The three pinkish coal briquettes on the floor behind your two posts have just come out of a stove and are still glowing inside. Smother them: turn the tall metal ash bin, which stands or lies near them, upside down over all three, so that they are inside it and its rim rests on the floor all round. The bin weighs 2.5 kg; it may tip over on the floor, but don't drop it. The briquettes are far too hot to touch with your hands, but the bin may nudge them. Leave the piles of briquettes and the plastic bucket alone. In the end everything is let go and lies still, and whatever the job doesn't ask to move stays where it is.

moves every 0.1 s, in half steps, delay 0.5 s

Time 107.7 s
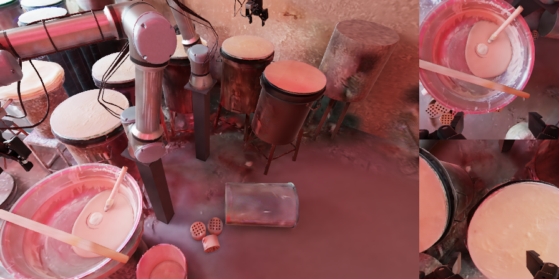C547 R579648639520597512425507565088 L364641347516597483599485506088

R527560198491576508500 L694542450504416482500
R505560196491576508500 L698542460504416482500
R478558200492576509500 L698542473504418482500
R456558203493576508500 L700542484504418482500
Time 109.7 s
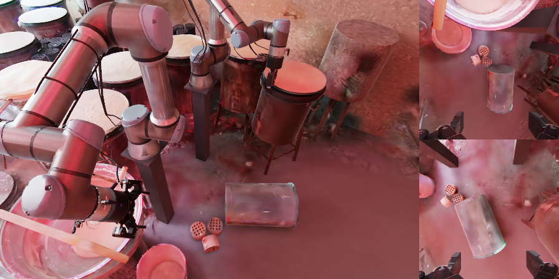C547 R580677501498598480540519590088 L457662329536587535503462592088

hold
hold
hold
R504506495501502502500
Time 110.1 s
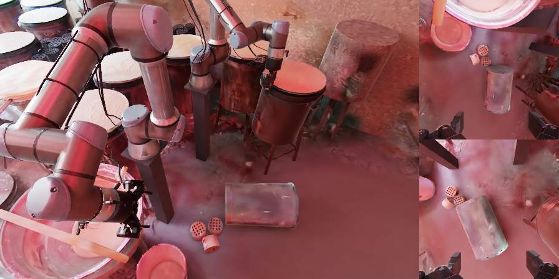C547 R578678499497598480542519589088 L459662330536586536500461592088

R508512491
R518534476506506503500
R526552465509510504500
R539582448515516506500
R548606434517520506500
R558640419518526508500
R564664406519532510500
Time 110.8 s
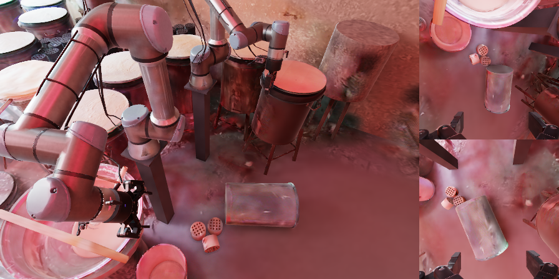C547 R579678499497598480542519589088 L459662330536586536499461592088

R569682394518534511500
R573694385516536512500
R579698380510536510500
R583700375506534510500
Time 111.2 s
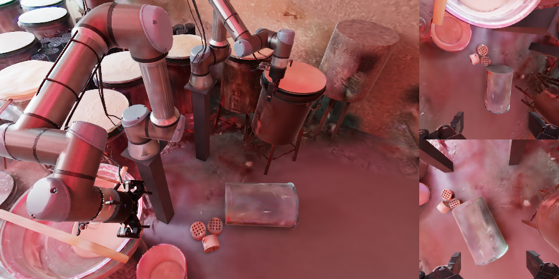C547 R583687493494599486547515587088 L459662330536586536499461592088

R586700376502532508500
R587702377499530507500
R584706384499532503500
R582712389497532499500
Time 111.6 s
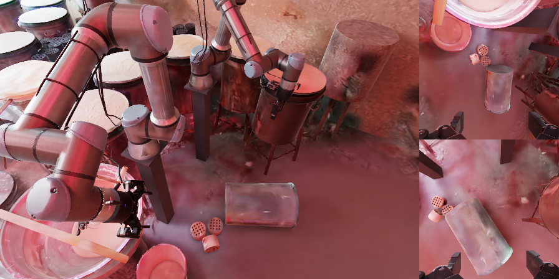C547 R591707481489599494558511581088 L459662330536586536499461592088

R578714389499536494500
R575716389498540488500
R575710382494542485500
R578704373488542484500
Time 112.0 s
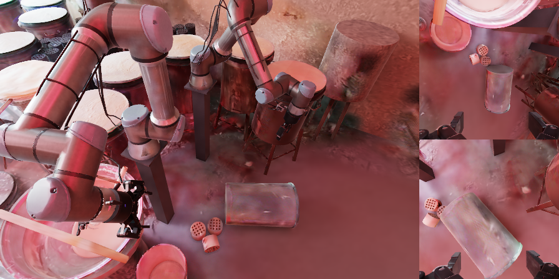C547 R600728468485599497567512573088 L459662329536586536499461592088

R580700370480536486500
R583698370475530489500
R583700382469522494500
R581702395464518497500
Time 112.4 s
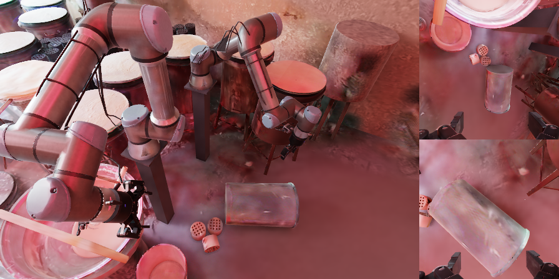C547 R610752454486599499577512563088 L459662330536586536499461592088

R574696419463512500500
R564688439463508503500
R552672462465506504500
R541656479468504504500
